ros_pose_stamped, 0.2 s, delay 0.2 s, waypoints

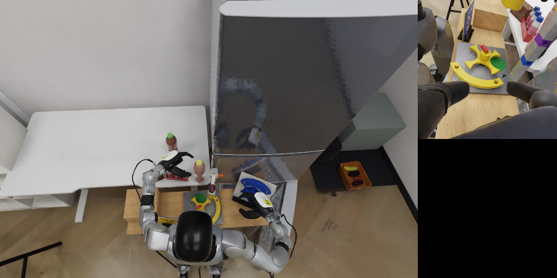R 218 -212 105, 9 84 -53, 97 6 25, 47, tips -18 92 192, -20 152 199, -18 100 111, -38 101 108, -57 105 101. L 399 64 157, -5 -91 -41, 100 -7 3, 89, tips 10 72 198, 9 176 200, 12 102 112, 31 108 109, 50 113 101. Camera -126 -32 1278, 53 0 -85, 4 -100 2
right_pose: {position: {x: 0.2185, y: -0.2116, z: 0.1049}, orientation: {x: -0.556, y: -0.676, z: -0.403, w: 0.267}}
right_gripper: {position: 0.0472}
right_thumb: {thumb_x: -0.0184, thumb_y: 0.0916, thumb_z: 0.1917}
right_index: {index_x: -0.0198, index_y: 0.1523, index_z: 0.1988}
right_middle: {middle_x: -0.0183, middle_y: 0.1005, middle_z: 0.1109}
right_ring: {ring_x: -0.0376, ring_y: 0.1015, ring_z: 0.1075}
right_little: {little_x: -0.0569, little_y: 0.1053, little_z: 0.1015}
left_pose: {position: {x: 0.3990, y: 0.0640, z: 0.1567}, orientation: {x: 0.619, y: 0.569, z: -0.387, w: 0.379}}
left_gripper: {position: 0.0885}
left_thumb: {thumb_x: 0.0100, thumb_y: 0.0716, thumb_z: 0.1981}
left_index: {index_x: 0.0093, index_y: 0.1761, index_z: 0.2001}
left_middle: {middle_x: 0.0123, middle_y: 0.1021, middle_z: 0.1121}
left_ring: {ring_x: 0.0314, ring_y: 0.1079, ring_z: 0.1092}
left_little: {little_x: 0.0496, little_y: 0.1133, little_z: 0.1013}

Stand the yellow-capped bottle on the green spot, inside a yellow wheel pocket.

right_pose: {position: {x: 0.2185, y: -0.2112, z: 0.1045}, orientation: {x: -0.555, y: -0.677, z: -0.402, w: 0.268}}
right_gripper: {position: 0.0526}
right_thumb: {thumb_x: -0.0184, thumb_y: 0.0919, thumb_z: 0.1916}
right_index: {index_x: -0.0197, index_y: 0.1516, index_z: 0.1986}
right_middle: {middle_x: -0.0183, middle_y: 0.1005, middle_z: 0.1110}
right_little: {little_x: -0.0568, little_y: 0.1054, little_z: 0.1013}
left_pose: {position: {x: 0.3973, y: 0.0555, z: 0.1549}, orientation: {x: 0.621, y: 0.567, z: -0.385, w: 0.380}}
left_gripper: {position: 0.0964}
left_thumb: {thumb_x: 0.0100, thumb_y: 0.0722, thumb_z: 0.1980}
left_index: {index_x: 0.0094, index_y: 0.1755, index_z: 0.2001}
left_little: {little_x: 0.0496, little_y: 0.1133, little_z: 0.1012}
